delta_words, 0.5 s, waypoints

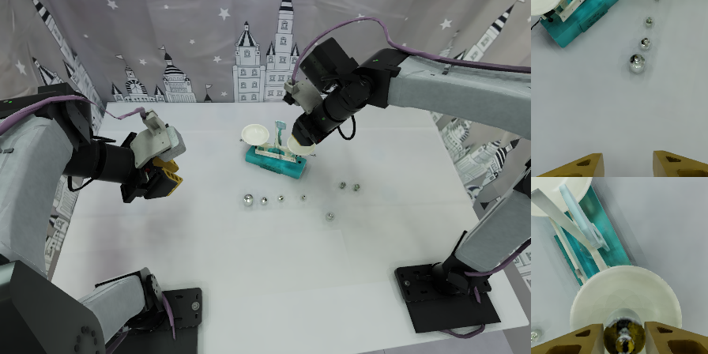R 119 485 416, -27 92 29, 71 -1 70, 19. L -144 442 268, 64 72 28, 41 -1 -91, 25. Camera 626, 5 85 52, 100 -6 0

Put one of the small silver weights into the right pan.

R left 3 down 1 away 1 tipleft 1 close 19 L tipaway 0 open 1
